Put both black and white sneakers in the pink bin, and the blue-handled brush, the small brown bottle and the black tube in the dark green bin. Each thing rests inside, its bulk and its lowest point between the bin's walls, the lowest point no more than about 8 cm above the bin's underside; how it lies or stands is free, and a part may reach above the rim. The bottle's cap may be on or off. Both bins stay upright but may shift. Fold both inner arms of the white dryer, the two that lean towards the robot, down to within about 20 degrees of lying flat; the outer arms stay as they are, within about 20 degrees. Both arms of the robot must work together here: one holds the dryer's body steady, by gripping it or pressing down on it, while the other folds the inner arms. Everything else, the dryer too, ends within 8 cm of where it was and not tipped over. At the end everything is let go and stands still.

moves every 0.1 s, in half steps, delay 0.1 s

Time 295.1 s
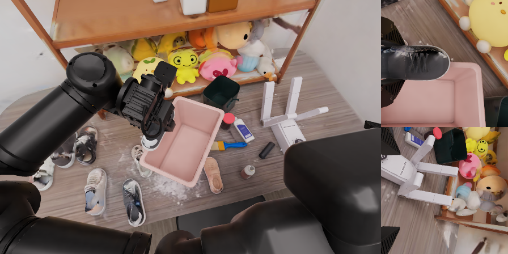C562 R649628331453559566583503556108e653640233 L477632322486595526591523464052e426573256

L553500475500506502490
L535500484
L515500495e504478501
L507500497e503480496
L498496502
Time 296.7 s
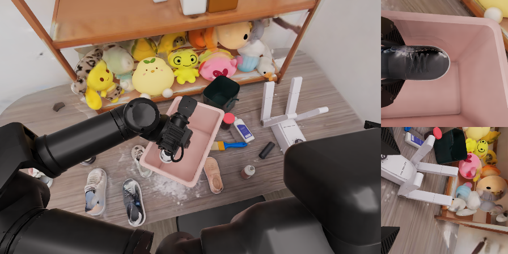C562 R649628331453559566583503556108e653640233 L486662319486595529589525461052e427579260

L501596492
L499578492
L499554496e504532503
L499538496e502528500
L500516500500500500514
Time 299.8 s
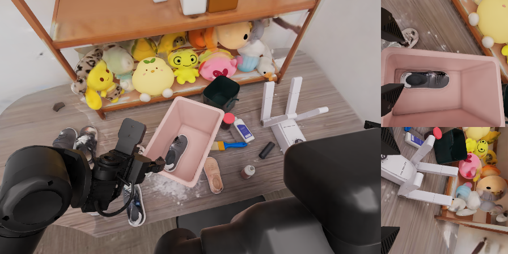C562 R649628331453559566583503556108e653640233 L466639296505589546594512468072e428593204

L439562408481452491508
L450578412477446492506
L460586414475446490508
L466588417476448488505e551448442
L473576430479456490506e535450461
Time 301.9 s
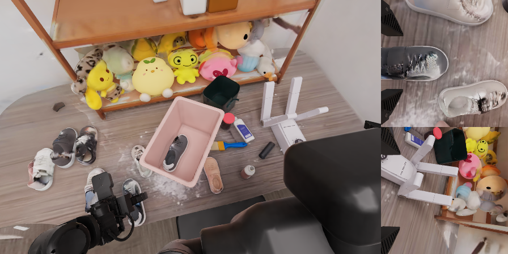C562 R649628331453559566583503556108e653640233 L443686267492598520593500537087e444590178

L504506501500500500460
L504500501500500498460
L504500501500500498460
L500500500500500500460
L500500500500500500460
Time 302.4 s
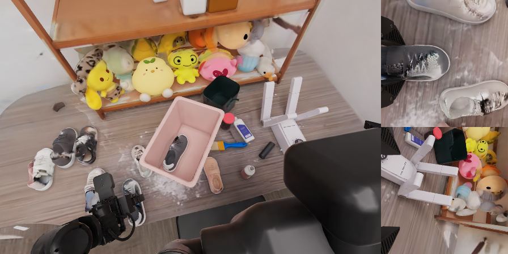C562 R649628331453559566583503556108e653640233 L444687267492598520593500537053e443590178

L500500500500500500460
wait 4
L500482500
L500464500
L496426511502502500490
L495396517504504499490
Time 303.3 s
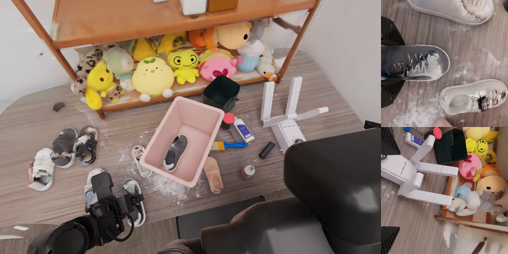C562 R649628331453559566583503556108e653640233 L445682267493598519593499538053e444589178

L489382541511510498490e493450507
L487384554515514495490e485452516
L487388561517516495490
L487388565517514495490
L502392571518516491490
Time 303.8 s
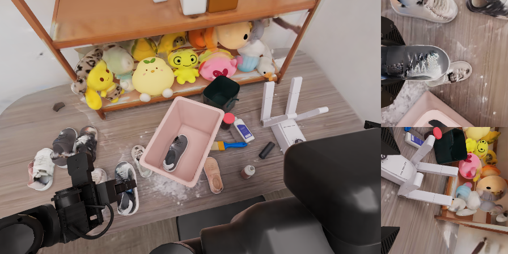C562 R649628331453559566583503556108e653640233 L445654277502596529596490527053e440580182

L513396575520516489490e471472540
L539412578514532492490e454470569
L555424579507546497490
L580444579501556496490
L588458578501558496490
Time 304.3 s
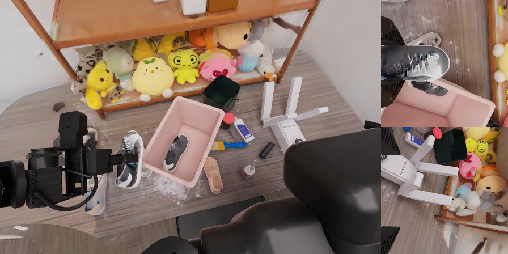C562 R649628331453559566583503556108e653640233 L454632296519592535598481497053e429577200

L601474574499558496490
L603482571498556498490
L608490565494548497490
L609492561492542501490
L611500562482518511490e533434650
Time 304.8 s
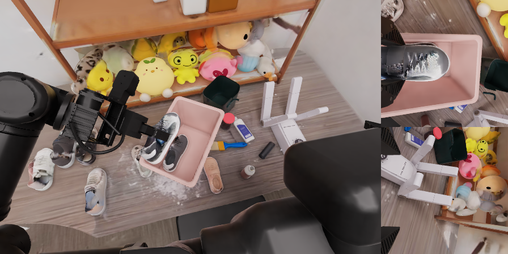C562 R649628331453559566583503556108e653640233 L480628313535592520586477454053e422581240

L611506552473494516490
L577518538475484516490
L564518529480486513490
L543512520486492508490
L528508513493496505490e530456527
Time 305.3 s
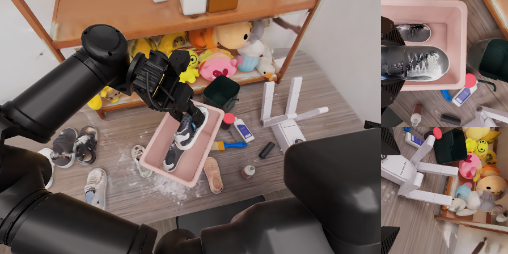C562 R649628331453559566583503556108e653640233 L503630323525597503589478460053e432567267

L513502508e515468509
L499498504
hold
hold
hold
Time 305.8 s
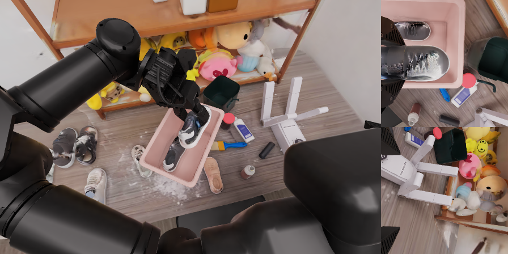C562 R649628331453559566583503556108e653640233 L505631325524597501590479462053e435563270

hold
L500518498
L501538496
L503580494
L505610495
L506628489e492560509
L510626492
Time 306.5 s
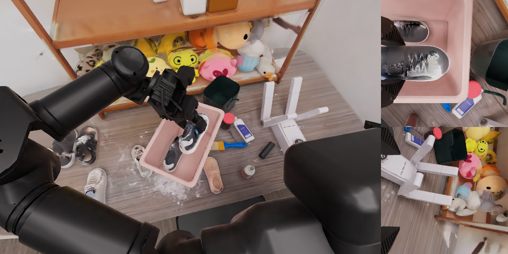C562 R649628331453559566583503556108e653640233 L505649325523597502590480462053e433571271

L508620491
L508616489
L507592493
L507574493
L504550499e503536505
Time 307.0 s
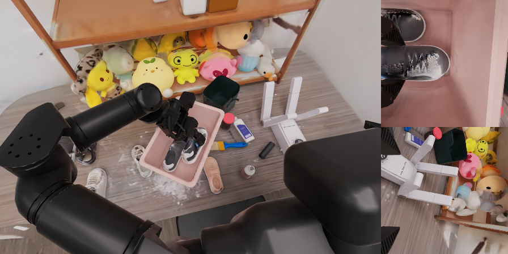C562 R649628331453559566583503556108e653640233 L506676324523597502590479462053e433583273

L503536496e502530502
L502514500500498500514
L502502500500498500511
L504498501500500498510
hold
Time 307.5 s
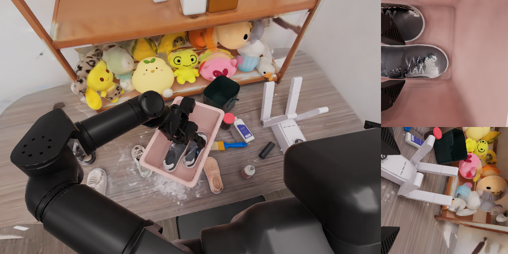C562 R649628331453559566583503556108e652640233 L506682324523597501590479463061e434588274

hold
hold
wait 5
R486512500502492498500 L500478500
R474524500505486495500 L500454500
R442552496510472492489 L497408506
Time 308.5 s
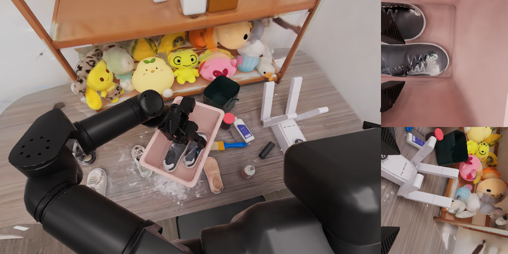C562 R648629331452558565581501559108e651640231 L506679323524597500590478463063e433586273

R418570494514460488489e444500427 L495376505
R403578485508456487482e475476421 L494358511
R405582475499456482487 L494358509
R400576470488454474484 L488378510e501452492
R400572468481456468489e589438499 L484400509e502458490
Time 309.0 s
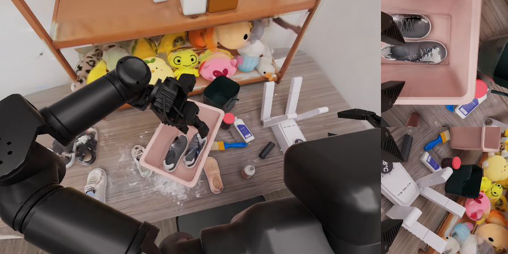C562 R627646329440562550554486583089e646638220 L506648323524597500590478462063e432574271

R394562465482456464485e609432527 L487434506
R396562456480456464490 L489456506
R394556455480454464485 L494484501
R394556457480454464489 L498494502
R404548469484452465487 Le504478499
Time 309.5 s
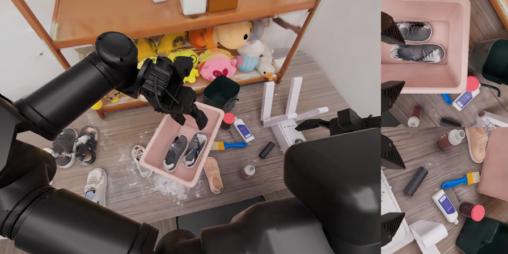C562 R602661321451586516517491598070e669624236 L504635324524597501590478462063e433568269

R420542482488450463491 Le507474497
R454526498497448461493 L496500501
R480516509504444456500e473436682
R493512515507440450500e452454662
R497512520509434447500e433464653
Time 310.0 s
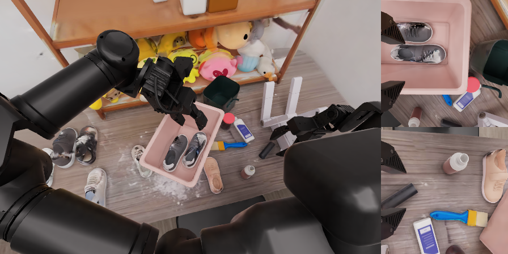C562 R587669316473596495478498598058e674612280 L503636323524597501590478462063e433565269

R498512522510428443500e420468646 Le507478497
R498512524511424439500e411462641 Le507476497
R501510527512434445500e415446627
R503506527512444453500e425434607
R504500523509466471500e450444568
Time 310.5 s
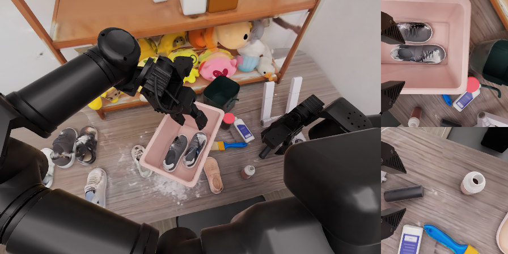C562 R585672318509599495438510577058e661606304 L503636324524597501590479462063e434562268

R501498516505482485500
R499498508503494494500 Le506482499
Le504484499
hold
hold
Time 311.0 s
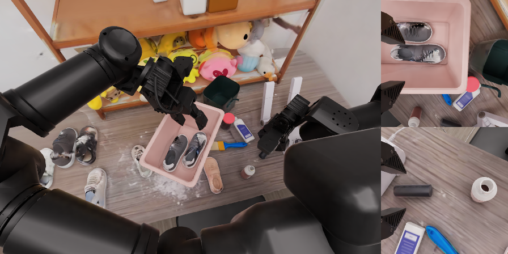C562 R585672321520598500430514570058e654600313 L503636324524597501590479462063e434561268

hold
hold
hold
hold
hold
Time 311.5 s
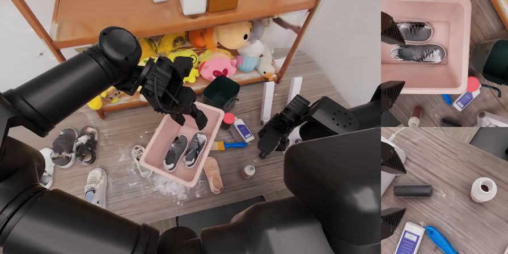C562 R585672321520598500430514570058e655600313 L503636323524597501590478463063e434560268

hold
R506516501498500502500
R510530502497500506500
R518560501495502505495
R522580500495502505495e527506474
R523582496e517506483
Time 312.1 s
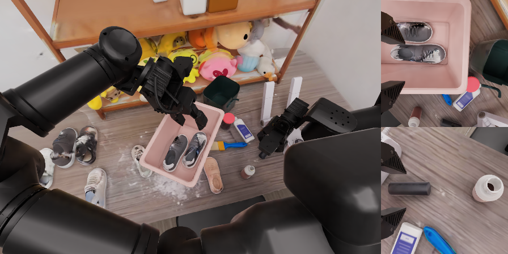C562 R586680322515599499429511569056e658602310 L503636323524597501590478462063e434560268

R521570496
R511548496
R507532495
R502514498500500502460
R502506498500500500460
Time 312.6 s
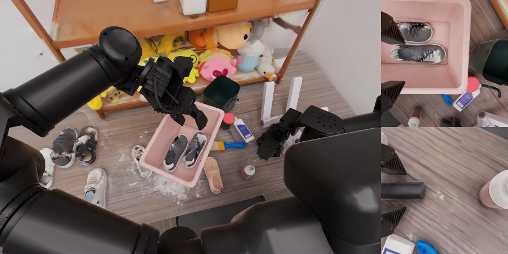C562 R589692321515599498429512570050e659604307 L503636323524597501590478462063e434560268

R502502498500500500460
R500502498500500500471
R500502500498500500471
R500502500498500500471
hold
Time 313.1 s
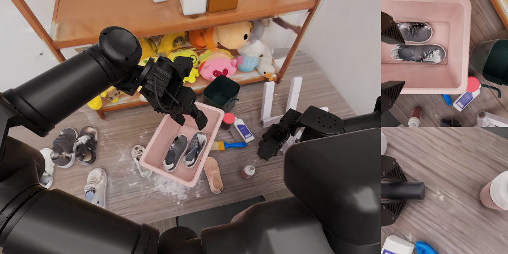C562 R589693321515599498429512570030e660604307 L503636323524597501590478462063e434560268

hold
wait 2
R500480500
R500460500
R490418510498500500490
R482388519496502497490
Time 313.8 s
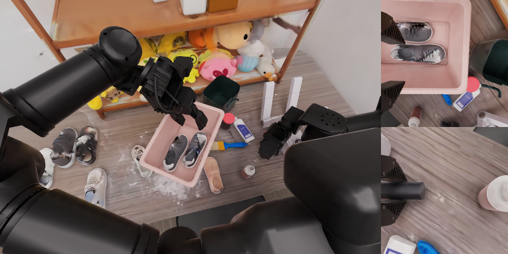C562 R590687320516599496429515569030e658601309 L503636323524597501590478462063e434560268

R458378543488504488490
R439386557479506480490
R426392575477510480490e375390588
R432392578477510478490
R435406592485514479490
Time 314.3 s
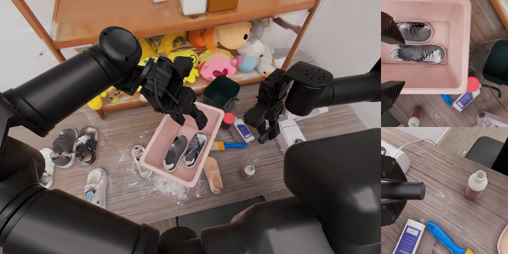C562 R578661329530592474437539567030e641587323 L503636323524597501590478462063e434560268

R437422595487518482490
R448450588508534499490
R458468588532550514490
R464486577535554520490e509478495
R462494577533552522490e507490497
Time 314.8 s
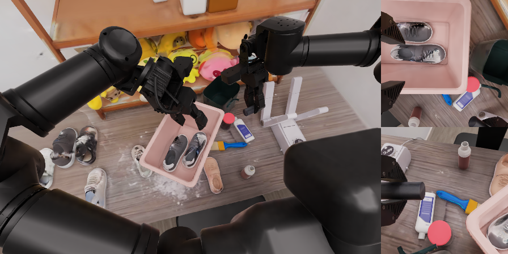C562 R564649350522593470460536584030e621569328 L503636323524597501590478462063e434560268

R464494581533552520490
R462500579533552520490
R462504567529550517490
R462504558528548515490
R464502544525544506490
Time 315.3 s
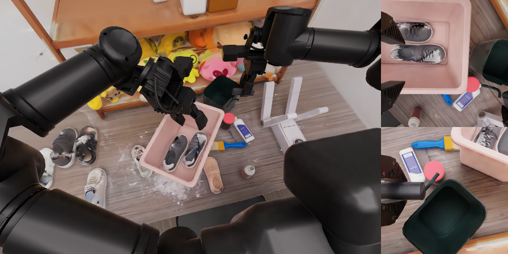C562 R556649371498600498502502600030e620572329 L503636323524597501590478462063e434560268

R469502529520540501490
R471498529519538497490
R476490543525546496490e426454493
R474488546527550495490e418474492
R473488550530554493490e414496491
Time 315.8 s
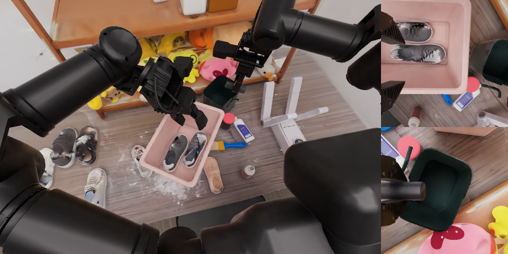C562 R550651379500599515533486593030e607572329 L503636323524597501590478462063e434560268

R471490548529554495490e417506490
R472492544527554495490e423508487
R482496533521544496490e439504487
R490498523513530496490e459498491
R500498512507510497490
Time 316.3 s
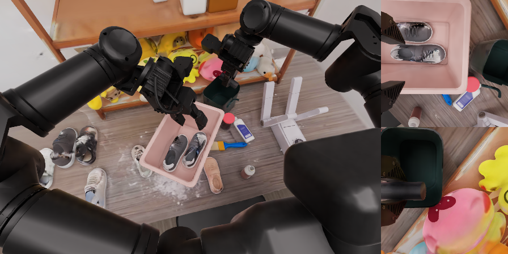C562 R544650387511594531561468572030e594572327 L503636323524597501590478462063e434560268

R501496506
hold
R500496502
R500496502
R500496502
hold
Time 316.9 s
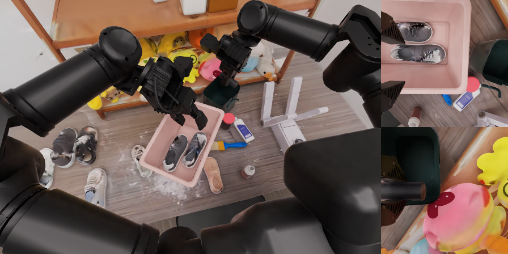C562 R544650389513593533563466570030e592572327 L503636323524597501590478462063e434560268

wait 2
R500520502
R497540504
R500588500
R500620500
R501634494
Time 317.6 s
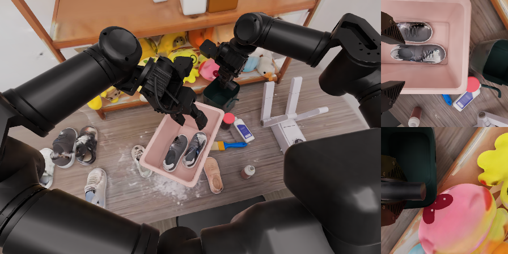C562 R544660391513593534563466569030e591577327 L503636323524597501590478462063e434560268

R501626496
R503602496
R505582495
R503556496
R501542496
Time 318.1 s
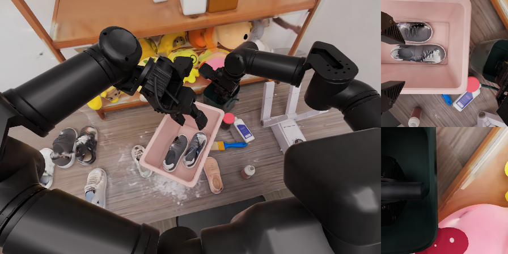C562 R544685391513593534563466570030e588589325 L503636323524597501590478462063e434560268

R500520500498502500514
R500508498498502500508
R502502500500500500506
hold
hold
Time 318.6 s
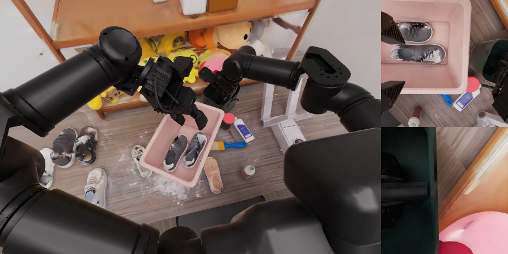C562 R544689390513594533563467570037e587592325 L503636323524597501590478462063e434560268

hold
hold
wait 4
R498482498
R498464498
R496422499
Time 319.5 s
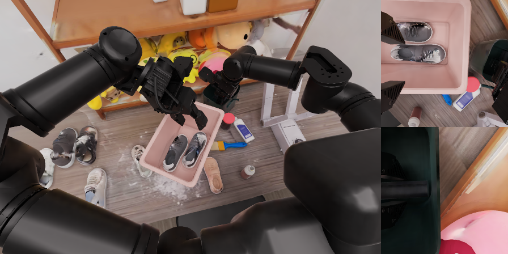C562 R544687390513594533563466570037e588590325 L503636323524597501590478462063e434560268

R496390499
R494370501
R494368499
R498388477494498513500e555456512
R500410455487496526500e595468516
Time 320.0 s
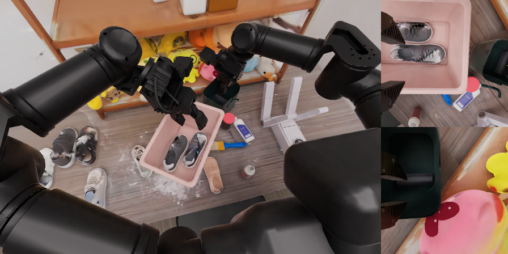C562 R544661388512594532563468571037e594579327 L503636323524597501590478462063e434560268

R507440434479494539505
R509454424476490545505
R515474403483494529508
R514490385492498513506
R513506368495494505508
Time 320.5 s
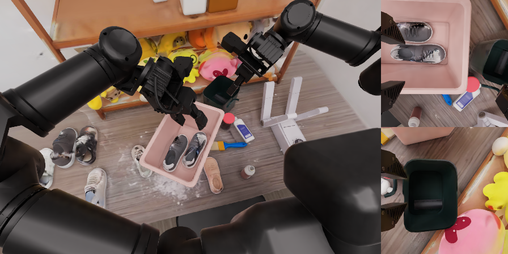C562 R546648369484597517565497576042e622577328 L503636323524597501590478462063e434560268

R520512372495496503506
R524518372496496501508
R528520373498496500506
R532524372498496500508
R536526372498496500506
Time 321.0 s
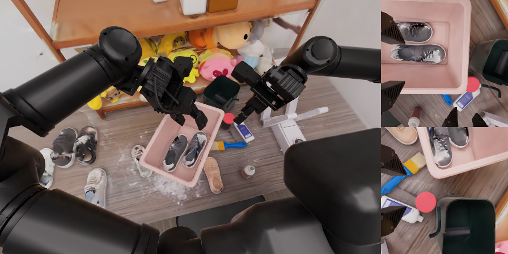C562 R551651338482597516564500577053e640581324 L503636323524597501590478462063e434560268

R538528375498498500508
R538526373496498499506
R538526377496496499507
R537526381498496500505
R532522398498496498506
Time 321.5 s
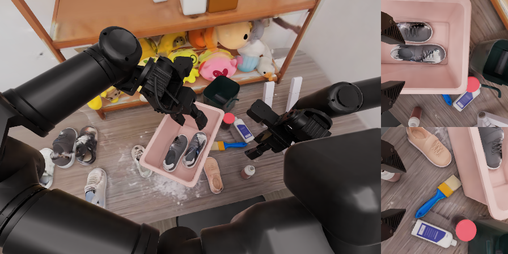C562 R560657308482597515563500577062e650587319 L503636323524597501590478462063e434560268

R526518411
R516512442
R511510459e500490502
R505504483e499482504
R503500494
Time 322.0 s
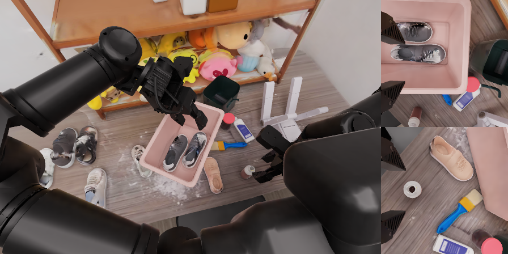C562 R564661293483598514562500578067e651591318 L503636323524597501590478462063e434560268

hold
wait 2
R496518499
R491536503
R489572504
R485598507
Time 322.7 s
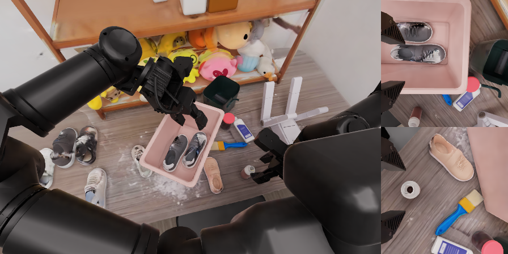C562 R563665294482597515562499579067e650592318 L503636323524597501590478462063e434560268

R489598502
R491586503
R494560501
R498540500
R500518498498500500460
